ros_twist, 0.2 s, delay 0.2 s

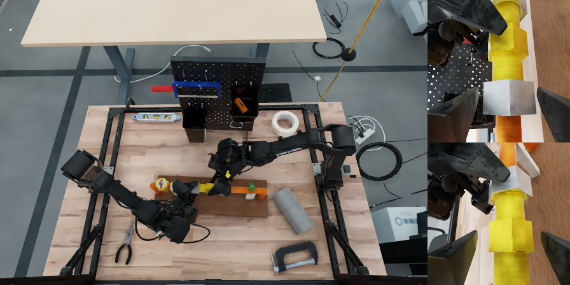R -48 4 112, -45 68 -58, 76 -5 -64, 63. L -46 61 112, 72 -63 -29, -35 3 -94, 57. Camera -314 -31 1029, 45 2 -89, 0 -100 -3

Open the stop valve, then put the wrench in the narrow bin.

right_twist: {linear: {x: 0.016, y: -0.001, z: 0.018}, angular: {x: 0.00, y: 0.00, z: 0.00}}
right_gripper: {position: 0.064}
left_twist: {linear: {x: -0.025, y: 0.001, z: 0.006}, angular: {x: -0.04, y: 0.04, z: 0.01}}
left_gripper: {position: 0.058}
